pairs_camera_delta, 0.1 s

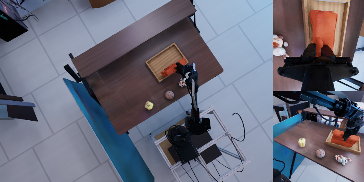R 241 -127 1083, -26 -22 94, -50 -80 -33, 9. Camera 1171, 0 -12 -99

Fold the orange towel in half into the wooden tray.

position x=-15 y=-25 z=+14 rotation rx=+1.5 ry=+0.1 rz=-0.8 grip=-9
